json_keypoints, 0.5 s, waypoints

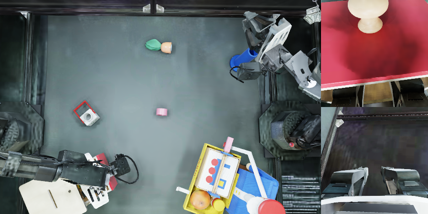R 281 -241 262, 80 53 -26, 21 15 97, 22. L -162 219 52, -23 36 -90, -91 -42 6, 23. Camera -7 3 835, 11 -4 -99, -1 -100 4
{"right": {"points": [184.6, -305.3, 293.3, 276.8, -244.4, 242.1, 285.5, -238.1, 282.2]}, "left": {"points": [-134.8, 175.6, 160.2, -181.6, 210.2, 53.0, -142.6, 228.2, 50.5]}}

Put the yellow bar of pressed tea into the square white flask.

{"right": {"points": [184.0, -305.2, 293.0, 276.2, -244.6, 241.4, 285.0, -238.1, 281.8]}, "left": {"points": [-134.6, 175.7, 159.5, -175.5, 213.6, 52.3, -148.5, 226.2, 50.5]}}
